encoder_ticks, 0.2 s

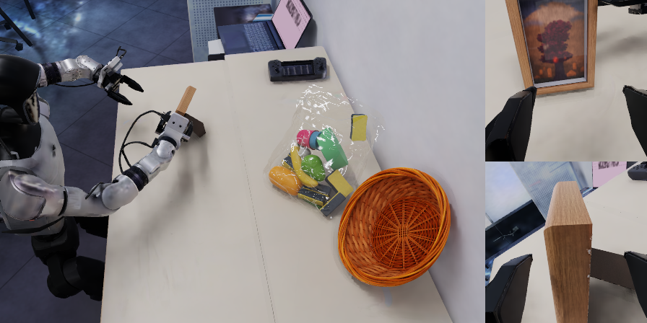R joints -65 7 40 48 55 7 19, 360 191 132, 41 91 -6, 81 -39 -43, 64. L joints 37 73 35 6 -64 2 -56, 238 318 144, 76 -53 -38, -57 -82 1, 63. Camera 328 -782 979, 15 66 -73, 97 -23 -1
1306,2128,2502,2596,2677,2122,2267,64,2472,2882,2446,2112,1325,2066,1409,63

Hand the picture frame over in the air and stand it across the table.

1377,2005,2495,2296,2727,2254,2163,64,2472,2882,2446,2112,1325,2066,1409,64
